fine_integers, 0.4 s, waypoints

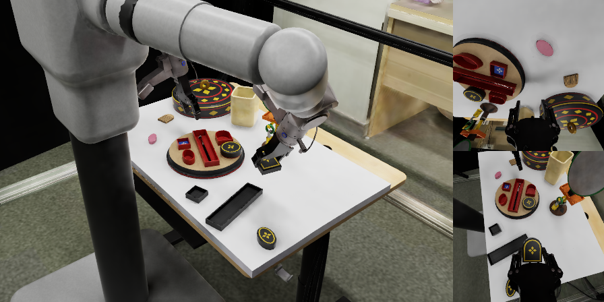R 312 -236 121, 12 52 -85, 97 -23 -1, 52. L 348 149 75, 21 -10 -97, 6 99 -9, 57. Camera -359 -932 783, 51 66 -55, 79 -61 0
31169,-23582,12090,-21325,-16933,-6110,5204,34791,14885,7475,778,29187,-1352,5688

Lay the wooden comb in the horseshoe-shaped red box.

31299,-24207,12085,-21344,-16942,-6116,1084,32833,27198,4864,-4059,32839,-358,5556
